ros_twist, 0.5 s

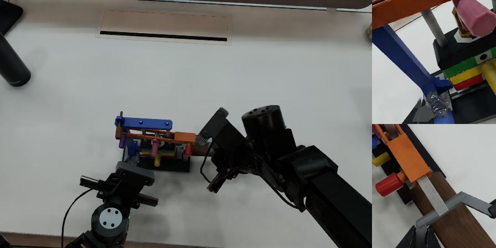R 388 -52 116, 35 50 -79, 81 -58 0, 11. L 378 142 58, 96 -2 -26, -14 -88 -45, 0. Camera 149 0 765, 42 2 -91, 5 -100 0

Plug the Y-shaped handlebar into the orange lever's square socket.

right_twist: {linear: {x: 0.001, y: 0.002, z: 0.002}, angular: {x: -0.01, y: 0.00, z: 0.00}}
right_gripper: {position: 0.022}
left_twist: {linear: {x: 0.000, y: 0.000, z: 0.000}, angular: {x: 0.00, y: 0.00, z: 0.00}}
left_gripper: {position: 0.000}
